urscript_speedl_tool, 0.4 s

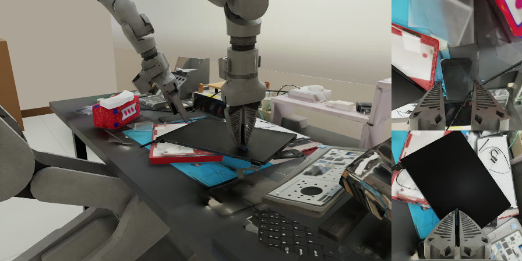R 116 300 740, 5 99 13, 94 -9 34, 10. L -56 339 1092, 39 90 20, -44 0 90, 94. Camera 356, 0 34 94, 100 0 0

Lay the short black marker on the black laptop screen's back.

speedl(in_tool([0.000, 0.001, -0.004, 0.00, 0.00, 0.00]), a=5) # right
rq_move(199) # right
speedl(in_tool([-0.002, -0.011, -0.004, -0.02, -0.01, 0.01]), a=5) # left
rq_move(119) # left
